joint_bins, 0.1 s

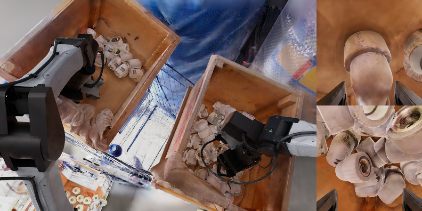R joints 56 119 77 -44 -19 32, 171 -47 -7, -23 24 -94, 39 -87 -32, 67. L joints -3 124 95 -68 -38 72, 392 481 62, -6 62 -78, -98 -18 -7, 51. Camera 62 178 704, 42 -1 -91, -1 -100 1

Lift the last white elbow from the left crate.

128 128 128 128 128 128 176 128 128 128 128 128 128 110
